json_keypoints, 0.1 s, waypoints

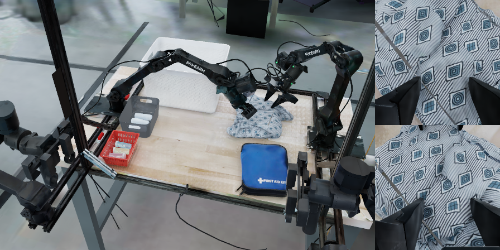R 129 -216 87, -35 47 -81, 78 63 2, 48. L 51 -126 77, 37 -48 -80, -78 -63 2, 48. Camera -1148 -154 976, 75 18 -64, 24 -97 1
{"right": {"points": [171.4, -272.5, 184.1, 102.3, -237.6, 86.2, 155.4, -195.0, 87.6]}, "left": {"points": [6.4, -68.6, 172.6, 24.1, -147.3, 77.3, 77.3, -104.2, 76.2]}}

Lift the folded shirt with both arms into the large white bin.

{"right": {"points": [171.1, -274.0, 175.3, 101.1, -240.5, 77.8, 153.4, -197.7, 78.3]}, "left": {"points": [6.4, -69.8, 162.0, 24.1, -145.7, 64.5, 77.0, -102.5, 64.4]}}
